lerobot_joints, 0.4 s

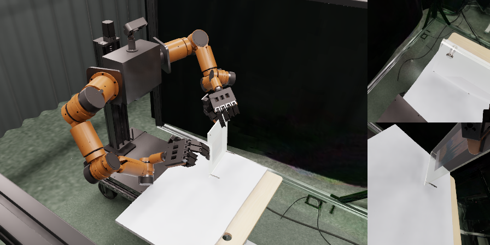R joints 132 -67 -2 65 -72 -98 -16, 536 -204 253, 41 73 -54, -91 38 -18, 66, tips -94 -70 152, -114 -139 154, -90 -157 153, -37 -90 42, -19 -109 34. L joints -132 -96 -86 87 -22 -45 -146, 550 -19 328, 7 8 -99, 98 -21 5, 0, tips -104 86 136, -87 98 134, -53 90 101, -37 91 43, -18 109 35. Camera 1210 -1358 1351, -46 68 -56, 83 56 0
{"right_j1.pos": 131.9, "right_j2.pos": -66.6, "right_j3.pos": -1.6, "right_j4.pos": 64.8, "right_j5.pos": -71.7, "right_j6.pos": -97.7, "right_j7.pos": -15.9, "right_grip.pos": 44, "right_thumb_x.pos": -93.6, "right_thumb_y.pos": -70.4, "right_thumb_z.pos": 151.8, "right_index_x.pos": -114.4, "right_index_y.pos": -138.6, "right_index_z.pos": 154.4, "right_middle_x.pos": -89.6, "right_middle_y.pos": -156.7, "right_middle_z.pos": 152.7, "right_ring_x.pos": -37.3, "right_ring_y.pos": -90.2, "right_ring_z.pos": 42.4, "right_little_x.pos": -19.3, "right_little_y.pos": -109.4, "right_little_z.pos": 34.2, "left_j1.pos": -132.5, "left_j2.pos": -96.2, "left_j3.pos": -86.1, "left_j4.pos": 86.5, "left_j5.pos": -22.2, "left_j6.pos": -45.0, "left_j7.pos": -145.8, "left_grip.pos": 0, "left_thumb_x.pos": -104.2, "left_thumb_y.pos": 86.1, "left_thumb_z.pos": 136.1, "left_index_x.pos": -86.6, "left_index_y.pos": 98.2, "left_index_z.pos": 133.7, "left_middle_x.pos": -53.2, "left_middle_y.pos": 89.7, "left_middle_z.pos": 100.7, "left_ring_x.pos": -37.0, "left_ring_y.pos": 90.6, "left_ring_z.pos": 42.7, "left_little_x.pos": -18.4, "left_little_y.pos": 109.0, "left_little_z.pos": 35.0}

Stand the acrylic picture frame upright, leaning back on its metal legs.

{"right_j1.pos": 134.1, "right_j2.pos": -70.0, "right_j3.pos": -3.4, "right_j4.pos": 56.9, "right_j5.pos": -71.6, "right_j6.pos": -96.7, "right_j7.pos": -10.0, "right_grip.pos": 44, "right_thumb_x.pos": -93.7, "right_thumb_y.pos": -70.5, "right_thumb_z.pos": 151.8, "right_index_x.pos": -114.5, "right_index_y.pos": -138.6, "right_index_z.pos": 154.4, "right_middle_x.pos": -90.1, "right_middle_y.pos": -157.3, "right_middle_z.pos": 152.6, "right_ring_x.pos": -37.2, "right_ring_y.pos": -90.3, "right_ring_z.pos": 42.7, "right_little_x.pos": -19.4, "right_little_y.pos": -109.6, "right_little_z.pos": 34.4, "left_j1.pos": -132.5, "left_j2.pos": -96.2, "left_j3.pos": -86.1, "left_j4.pos": 86.5, "left_j5.pos": -22.2, "left_j6.pos": -45.0, "left_j7.pos": -145.8, "left_grip.pos": 0, "left_thumb_x.pos": -103.8, "left_thumb_y.pos": 86.3, "left_thumb_z.pos": 135.7, "left_index_x.pos": -87.2, "left_index_y.pos": 98.6, "left_index_z.pos": 132.9, "left_middle_x.pos": -53.2, "left_middle_y.pos": 90.1, "left_middle_z.pos": 101.6, "left_ring_x.pos": -37.0, "left_ring_y.pos": 90.7, "left_ring_z.pos": 43.1, "left_little_x.pos": -18.4, "left_little_y.pos": 109.1, "left_little_z.pos": 35.2}
